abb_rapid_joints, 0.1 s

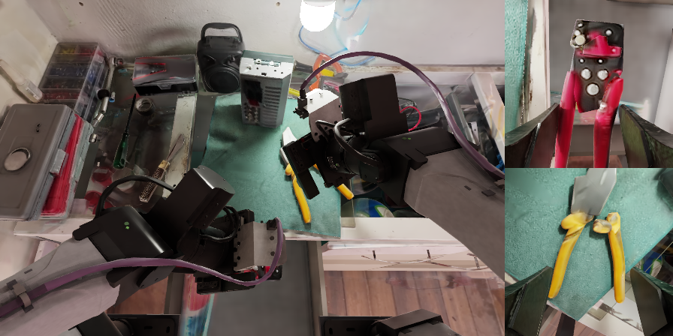R joints 15 81 48 -26 -10 -16, 298 -132 71, 45 30 -84, 55 -84 0, 86. L joints -43 70 34 -30 28 38, 130 27 47, -5 -59 -80, -100 -3 9, 63. Camera 77 -7 568, 41 1 -91, 1 -100 0
T_ROB_R: MoveAbsJ [14.6,80.9,48.3,-26.3,-10.1,-15.8], vmax, fine, tool0;
T_ROB_R: g_MoveTo 85.7;
T_ROB_L: MoveAbsJ [-42.9,69.6,34.0,-30.0,28.3,37.8], vmax, fine, tool0;
T_ROB_L: g_MoveTo 63.1;

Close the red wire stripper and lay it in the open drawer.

T_ROB_R: g_MoveTo 86.5;
T_ROB_L: MoveAbsJ [-53.6,69.3,29.8,-18.0,19.3,26.4], vmax, fine, tool0;
T_ROB_L: g_MoveTo 23.2;
